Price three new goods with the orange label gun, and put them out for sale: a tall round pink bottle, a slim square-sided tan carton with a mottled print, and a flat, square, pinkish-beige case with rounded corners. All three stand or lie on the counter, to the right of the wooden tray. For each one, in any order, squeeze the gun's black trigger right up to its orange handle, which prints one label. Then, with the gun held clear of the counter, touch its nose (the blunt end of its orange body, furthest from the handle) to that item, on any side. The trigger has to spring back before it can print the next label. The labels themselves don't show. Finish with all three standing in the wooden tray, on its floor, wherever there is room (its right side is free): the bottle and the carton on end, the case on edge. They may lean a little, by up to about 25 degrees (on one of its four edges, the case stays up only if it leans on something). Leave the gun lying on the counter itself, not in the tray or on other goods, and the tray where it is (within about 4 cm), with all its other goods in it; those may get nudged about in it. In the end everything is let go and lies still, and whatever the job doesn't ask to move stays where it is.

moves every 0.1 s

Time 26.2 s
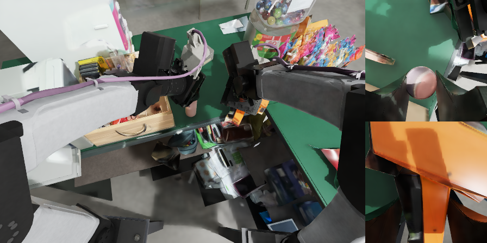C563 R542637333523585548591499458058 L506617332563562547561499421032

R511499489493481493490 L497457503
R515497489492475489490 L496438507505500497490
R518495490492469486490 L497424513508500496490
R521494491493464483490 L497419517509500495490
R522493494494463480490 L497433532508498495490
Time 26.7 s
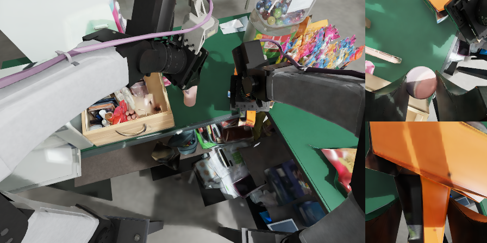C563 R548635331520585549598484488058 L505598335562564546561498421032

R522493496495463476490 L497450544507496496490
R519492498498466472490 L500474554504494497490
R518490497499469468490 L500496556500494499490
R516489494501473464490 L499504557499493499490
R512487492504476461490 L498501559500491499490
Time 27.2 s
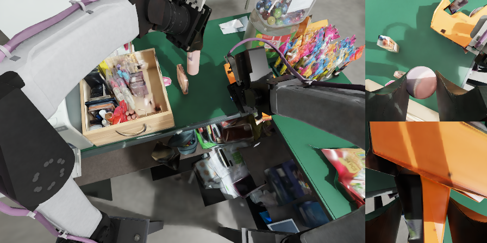C563 R553631333524575562586454523058 L508592357560561552566500425032

R509486488507481460490 L496495549501492499490
R509484484510486459490 L495493537501493498490
R510473481515491461490 L494493521501495498490
R511461479519495464490 L493493512501496498490
R509447481524497468490 L493494506501497498490
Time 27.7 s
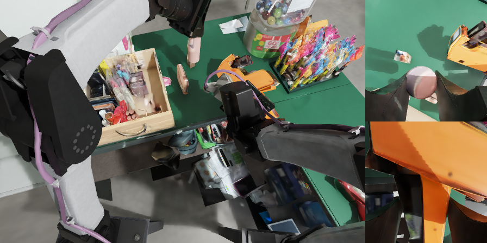C563 R553627329535548580556421524058 L509592367557561555569501428032

R505437485527499472490 L493495505501497498490
R499452489518494476490 L493495505500497498490
R495475491506489477490 L493495505
R488493497500484478490 L494495504
R479499503500480481490 L497496503
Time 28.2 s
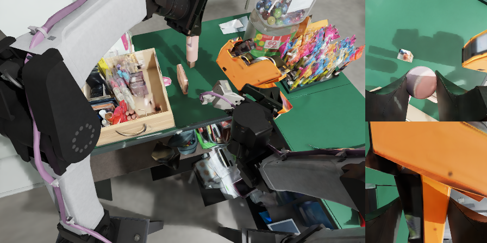C563 R553609326534513593533405501058 L507591368556560556571500429032

R476504507498480485490 L499497501
R476509506496482487490 L501497501
R481506505498487492490 L501497501
R485503504500491496490 L501497501
R488503502500493499490 L500498500
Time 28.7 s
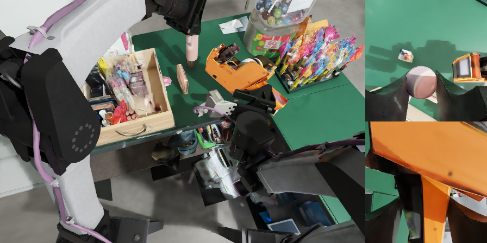C563 R549609328521510597518402506058 L507591369556560557571499430032

R490503501500495500490
R491503501500496501490
R491502501500496501490
R492502501500496501490
R493502501
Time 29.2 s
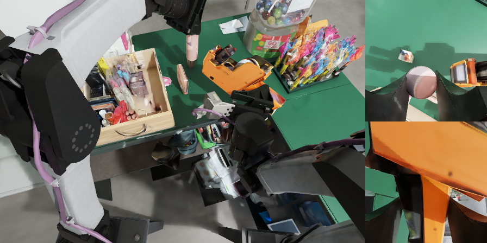C563 R547610328518510598517402507058 L507591369556560557571500430032

R496501500
hold
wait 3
R498500502
R496500505
R492500509
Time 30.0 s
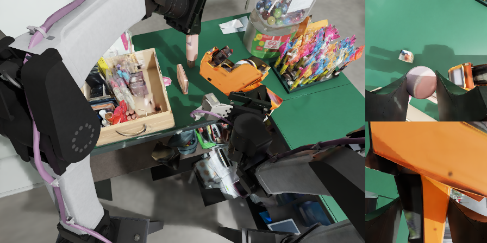C563 R546611328516511598517402508058 L507591369556560557571500430032

R489498513
R486495517
R487492518503502502490
R490492514503502502490
R493493512502503501490
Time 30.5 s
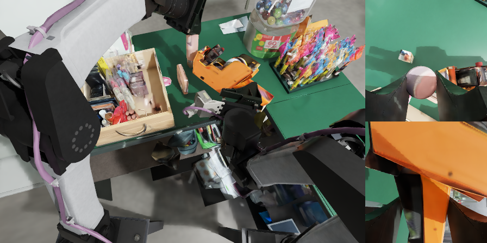C563 R541612332514512598517402509058 L507590369557560557571499430032

R495493511502503501490
R494493512502503501490
R494492511503503501490
R495492511503503501490
R495492511502503501490
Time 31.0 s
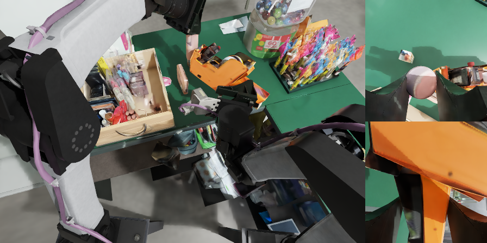C563 R539612334515512598516402510058 L507590369556560557571500430032

R497492509502503501490
R497491508503502502490 L501501499
R498492507503502502490 L502501498
R498492507503502502490 L502501498
R498492507503502501490 L502501498
R497491507503502502490 L502500499
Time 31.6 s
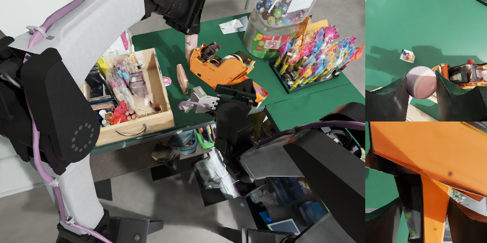C563 R539612335516512598516402509058 L506591369556560557572500430032

R498492506503501501490 L502500498
R497493504 L502500498
R498497502 L502500498
R498498502 L502500498
R498498502 L501500498
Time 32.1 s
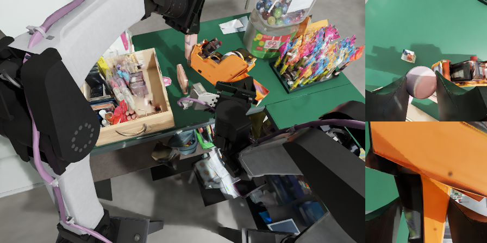C563 R539611336518510598517402507058 L506591370556560558572501430032

R498498501
R499498501
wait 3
R505498494
R512496487
R522504480499508503490 L495497499
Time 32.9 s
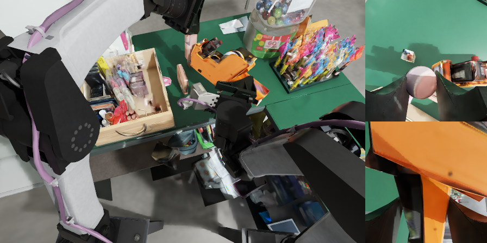C563 R539610335517509598517402506058 L506591369556560557571499430032

R531512474497516505490 L488495500500499500490
R536524477493523509490 L477491503502498501490
R540532479489528512490 L467487505503496502490
R536530489485522519490 L457485508504495502490
R529519501485516526490 L455486509505495503490
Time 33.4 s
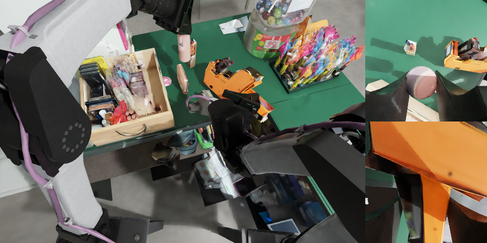C563 R548625330534535587524407528058 L499589368557560556572495431032

R526509509487512533490 L457491508505496503490
R521510511486509536490 L458496506505497504490
R516514509484506538490 L459499506504497504490
R513517507483504538490 L458498507505498504490
R511519503482503538490 L458497507505498504490
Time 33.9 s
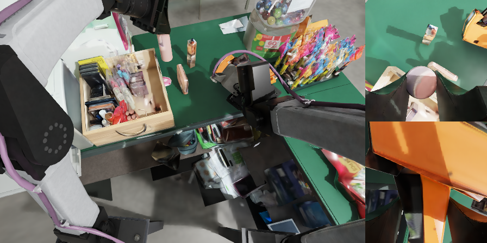C563 R557628335521567571562435544058 L484590369555560558575494434032

R509521500481502538490 L458497507505498504490
R506521499481501536490 L458497506505498504490
R502521500482500535490 L459498505505498504490
R500520498483499532490 L466497504504498504490
R498519496484499531490 L472497504504499505490
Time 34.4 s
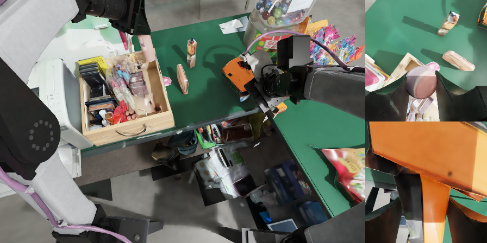C563 R561634337494584554581473551058 L472591370554560560577494437032

R497516494487499525490 L482496504504500505490
R496513493489499520490 L487495504505500504490
R496509491492499514490 L490494505505499504490
R497507491495499509490 L490495505504499504490
R499506491496500506490 L489494506505499504490
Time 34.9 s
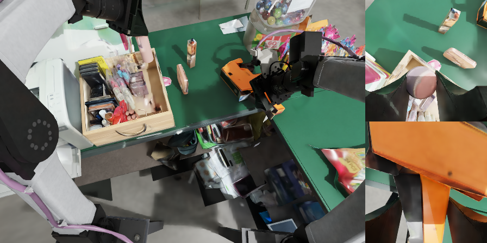C563 R560637338475586545584496554058 L470591369554560559576494436032

R500505491496500504490 L489494506505499504490
R501506491496501504490 L490494505504498504490
R502506491496501503490 L493495504503498503490
R502505492496501503490 L495496504503499503490
R501505493497501502490 L497497503
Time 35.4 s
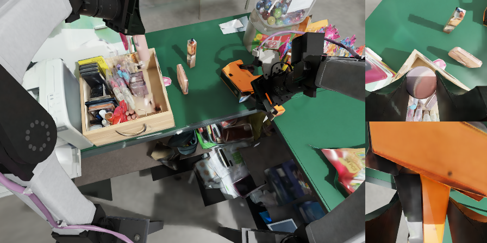C563 R561637336473586544584499554058 L468590370552560561577498436032

R500504496 L498498502
R500504496 L499498502
R500504496 L499498501
R500504496 L500498501
R500503497 L500498501
R500503497 L500498501
R500503497 L500498501
R500503497 L500498501
R500503497 L500498501
R500503497 L501498501
R500503497 L501498501
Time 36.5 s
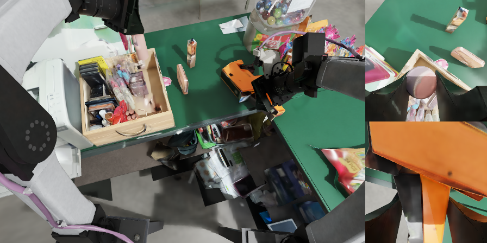C563 R561637336472585544584500554058 L467590371551560562577500436032

R500503497
R500503497
R500503497
R500503497
R498502496499501500514 L501511501
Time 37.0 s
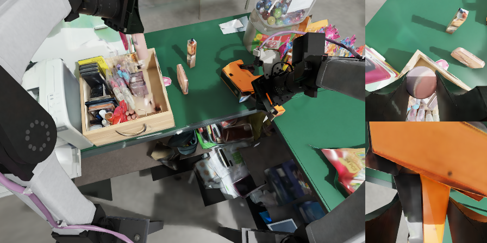C563 R561637336472585544584500554058 L467589371551559562577500436032

R496502495499503500505 L501521502
R495502494499504500520 L502538501
R494502493499505499511 L503555497494500499490
R495501494500504498507 L503550494493500499490
R496498497501503497509 L503550494492500500490
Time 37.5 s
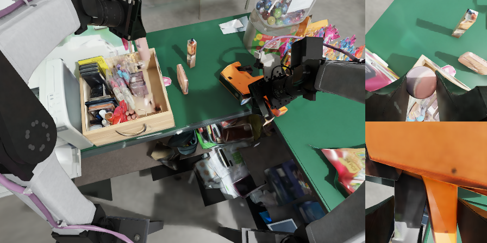C563 R560639334472586542587505548081 L467596374551555566577504437032

R496494500502501497509 L503549496492500500490
R497493501503501496505 L504552496492500500490
R498493501503501496500 L504554495491500500490
R498493500503500496500 L504550495491500500490
R498493500503499496500 L503547494491500500490
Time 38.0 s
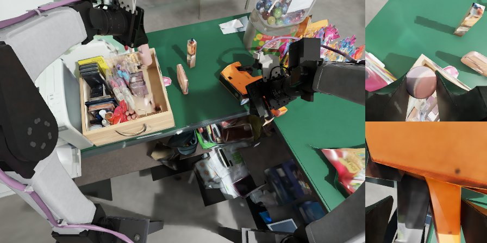C563 R559639333473587542588504547087 L467602375551555566577504437032

R499493501503499497500 L503544494492500500490
R500493503503500498500 L503544494492500500490
R500494504503500498500 L503545494491500501490
R500496503 L503544494491500501490
L502544493492500501490
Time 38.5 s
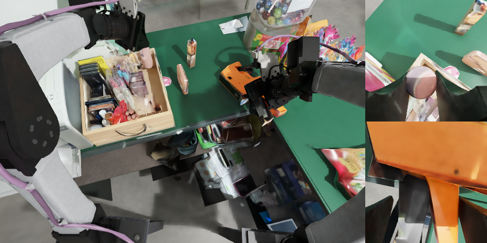C563 R559638334476586545588501547087 L468606375552555566578503437032

L502544493492501501490
L502541493492501501490
L502538493492501501490
L502536492492500501490
L502536492492500501490
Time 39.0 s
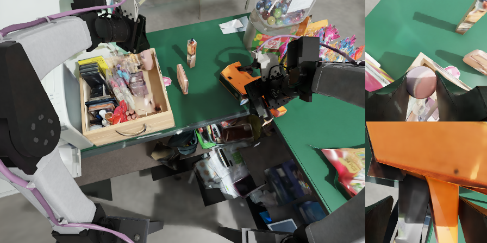C563 R559638334476586545588500547087 L468608375552555566577503437032

L502536492492500501490
L502535492492500501490
L502530493493500501490
L502519495496501501490
L501506498
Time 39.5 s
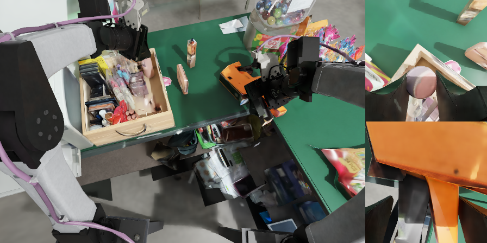C563 R559638334476586545588500547087 L467615374551559563578500437032

L501504498
L501504498
L501504498
L501504499
L501504499
L501504499
L501504499
L501503499
L501503499
L500503499
L500503499
L500503499
L500503499
L500503499499500500522
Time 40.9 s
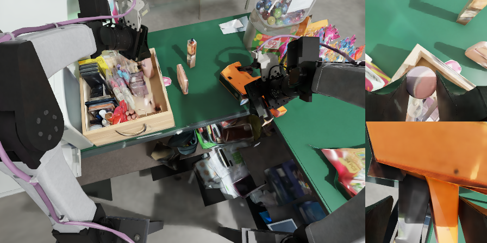C563 R559638334476586545588500547087 L467615374551559563577500437032

L500503499499499500522
L500501499499499500517
L500491502
L501486504503500499500
L501486503503500499500
L501486503503500499500
L501487503503500499500
L499483503503499500500
L498479502504499500500
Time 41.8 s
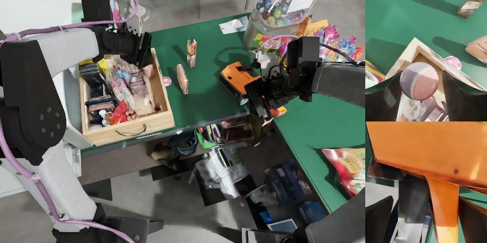C563 R559638334476586545588500547087 L467620372551561560577498437053

L495474500504499500500
L493470498505499500500
L491468497505499500500
L490469496504500500500
L490463497505500500500
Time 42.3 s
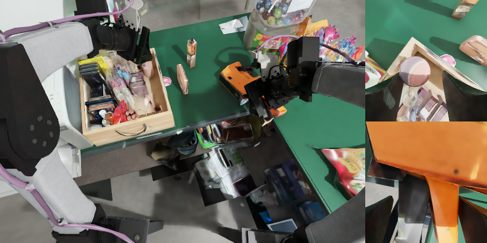C563 R559638334476586545588500547087 L467613370551561561577498437053

L488455501506500500500
L501458495504498500500
L516465488502497500500
L530483482496489501500
L542500479490482502500
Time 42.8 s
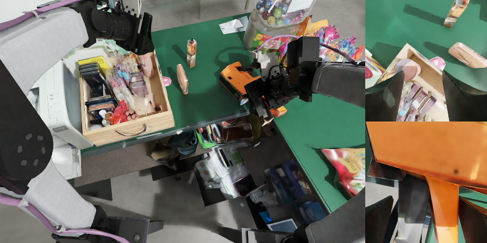C563 R559638334476586545588500547087 L473601366548561563579500439053

L541513480487472502500
L532520484485463503500
L524520489486457503496
L522516495488454503500
L523514503490452503500
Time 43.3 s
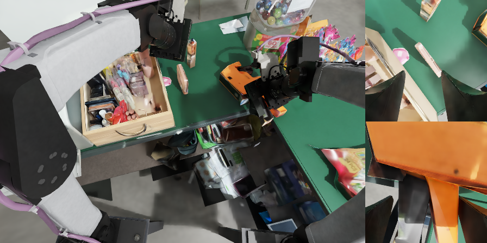C563 R559638334476586545588500547087 L493606357522575562596495472050

L524518504491451503500
L508522497491451504500
L493521490492451505500
L486513497497463504500
L489505509504476502500
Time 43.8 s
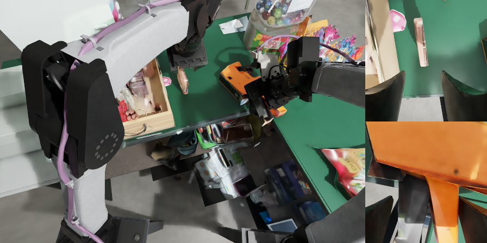C563 R559638334476586545588500547087 L498612351488585551598502521050

L492503510505487501500
L494505507502492502500
L495506505501495502500
L496506505501497503500
L496507503500498503500
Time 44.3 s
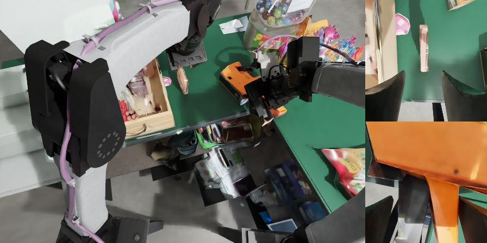C563 R559638334476586545588500547087 L497612352484583553596501529050

L497506503
L499502502
hold
hold
hold
